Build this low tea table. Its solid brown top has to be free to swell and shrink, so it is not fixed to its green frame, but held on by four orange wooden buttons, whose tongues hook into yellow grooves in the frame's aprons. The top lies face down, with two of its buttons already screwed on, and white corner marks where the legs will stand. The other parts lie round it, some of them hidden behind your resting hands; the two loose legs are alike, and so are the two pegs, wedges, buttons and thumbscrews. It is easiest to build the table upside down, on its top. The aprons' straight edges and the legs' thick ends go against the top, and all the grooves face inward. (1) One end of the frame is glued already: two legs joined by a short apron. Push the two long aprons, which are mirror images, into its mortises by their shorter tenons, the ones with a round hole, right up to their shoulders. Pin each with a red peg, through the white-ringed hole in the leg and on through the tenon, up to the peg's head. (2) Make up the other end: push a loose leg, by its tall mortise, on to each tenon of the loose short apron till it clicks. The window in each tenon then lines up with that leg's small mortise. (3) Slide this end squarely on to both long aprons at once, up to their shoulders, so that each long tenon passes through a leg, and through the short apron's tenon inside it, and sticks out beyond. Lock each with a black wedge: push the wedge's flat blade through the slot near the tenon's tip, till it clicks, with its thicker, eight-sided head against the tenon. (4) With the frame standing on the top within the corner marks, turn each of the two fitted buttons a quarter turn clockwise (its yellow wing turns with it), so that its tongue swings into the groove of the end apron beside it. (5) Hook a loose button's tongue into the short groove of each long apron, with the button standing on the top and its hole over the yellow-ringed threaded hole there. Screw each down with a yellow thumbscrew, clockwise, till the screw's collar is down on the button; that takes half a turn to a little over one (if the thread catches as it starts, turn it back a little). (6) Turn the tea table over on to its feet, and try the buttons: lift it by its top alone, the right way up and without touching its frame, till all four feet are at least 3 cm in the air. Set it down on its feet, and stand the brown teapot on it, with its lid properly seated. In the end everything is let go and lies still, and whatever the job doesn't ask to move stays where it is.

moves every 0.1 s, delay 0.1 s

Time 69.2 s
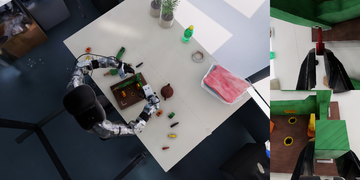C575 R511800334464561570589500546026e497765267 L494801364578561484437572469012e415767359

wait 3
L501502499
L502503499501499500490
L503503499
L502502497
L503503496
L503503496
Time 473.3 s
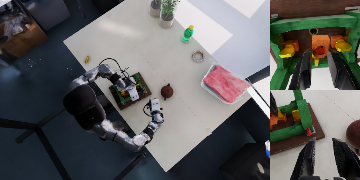C575 R524788314489550586599500513027e500742246 L489796328498600498409497458024e453747346

L501530502
L501519500
L503507501
L503500501
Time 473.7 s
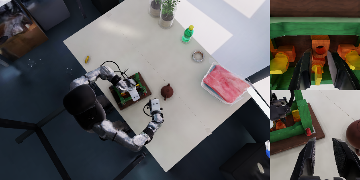C575 R524788314489550586599500513027e500742246 L489805329498600499412498452024e453752345

L502500500
hold
hold
hold
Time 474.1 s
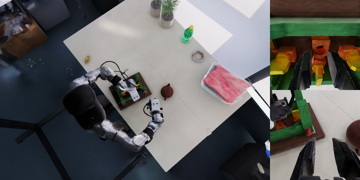C575 R524788314489550586599500513027e500742246 L489805329498600499412498452024e453752345

hold
L502501501
L502504501500501499490
L502507500
L501509500
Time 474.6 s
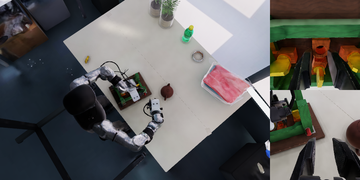C575 R524788314489550586599500513027e500742246 L489806329499600499411499454024e453752345

L501507501
L501504500
L500503499
L500502500
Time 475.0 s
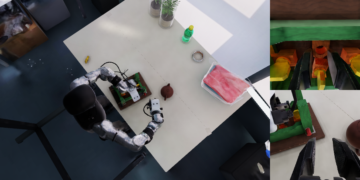C575 R524788314489550586599500513027e500742246 L489807329499600499412499453024e453753344

hold
L500500499
L500499500
hold
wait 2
